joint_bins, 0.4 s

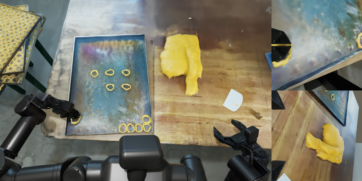R joints 25 -23 -73 -150 -5 71 89, 268 -439 192, 74 33 -58, 40 -92 -1, 103. L joints 65 81 58 -111 18 -5 -80, 299 369 52, -11 -42 -90, -97 25 0, 3. Camera 37 13 1165, 37 1 -93, 5 -100 1

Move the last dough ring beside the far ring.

128 128 128 128 128 128 128 255 128 181 125 150 170 188 173 3
